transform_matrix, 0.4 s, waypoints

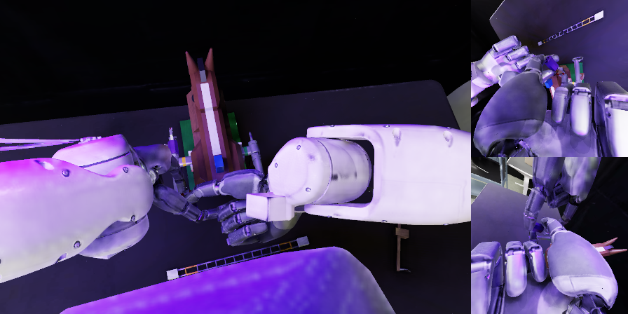R 361 53 230, 4 99 -11, 38 8 92, 26, tips -48 -75 194, -46 -113 199, -27 -77 97, -7 -80 92, 12 -87 82. L 366 64 231, -31 -33 -89, 83 37 -42, 55, tips -52 61 191, -52 132 198, -27 81 96, -7 82 90, 12 88 79. Camera 173 13 798, 42 -6 -91, -13 -99 0
right matrix: -0.924 0.379 0.039 0.361 0.077 0.084 0.993 0.053 0.374 0.921 -0.107 0.230; gripper: 0.026; thumb: -0.048 -0.075 0.194; index: -0.046 -0.113 0.199; middle: -0.027 -0.077 0.097; ring: -0.007 -0.080 0.092; little: 0.012 -0.087 0.082
left matrix: -0.468 0.828 -0.310 0.366 0.869 0.367 -0.332 0.064 -0.161 -0.425 -0.891 0.231; gripper: 0.055; thumb: -0.052 0.061 0.191; index: -0.052 0.132 0.198; middle: -0.027 0.081 0.096; ring: -0.007 0.082 0.090; little: 0.012 0.088 0.079

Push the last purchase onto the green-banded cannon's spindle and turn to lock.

right matrix: -0.924 0.380 0.039 0.361 0.077 0.086 0.993 0.055 0.375 0.921 -0.109 0.230; gripper: 0.025
left gripper: 0.042; index: -0.053 0.132 0.198
